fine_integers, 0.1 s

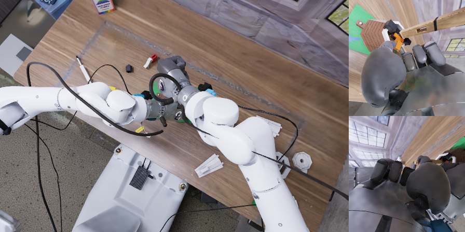R 578 -10 326, 77 1 -64, -2 -100 -4, 12, tips -32 -156 233, -32 -175 235, -13 -152 139, 9 -147 136, 26 -157 126. L 540 -27 181, 66 25 -71, 36 -93 0, 13, tips -33 147 234, -33 169 234, -12 143 142, 9 141 144, 23 151 131. Camera 318 -134 956, 20 11 -97, 48 -88 0
57787,-1034,32603,-28184,538,-13286,1154,-3204,-15585,23349,-3163,-17458,23511,-1346,-15179,13914,874,-14719,13611,2632,-15699,12574,53963,-2744,18102,-27376,-5040,-11347,1310,-3256,14742,23424,-3272,16864,23433,-1185,14348,14230,923,14143,14383,2331,15097,13136

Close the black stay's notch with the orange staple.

57806,-1044,32602,-28182,537,-13280,0,-3207,-15559,23361,-3150,-17418,23495,-1347,-15182,13912,874,-14719,13611,2632,-15699,12574,53907,-2685,17812,-27380,-5051,-11297,0,-3256,14737,23427,-3269,16856,23429,-1186,14351,14226,923,14143,14383,2331,15098,13136
